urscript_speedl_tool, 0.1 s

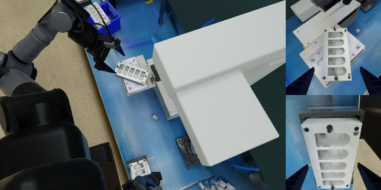R -5 899 -79, -3 99 11, -95 1 -31, 92. L -102 744 389, 64 72 -25, -36 0 -93, 89. Camera 968, 0 95 31, 100 0 0

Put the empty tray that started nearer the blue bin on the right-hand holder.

speedl(in_tool([-0.002, 0.003, -0.042, -0.02, 0.02, 0.03]), a=5) # right
rq_move(29) # right
speedl(in_tool([0.000, 0.000, 0.000, 0.00, 0.00, 0.00]), a=5) # left
rq_move(34) # left
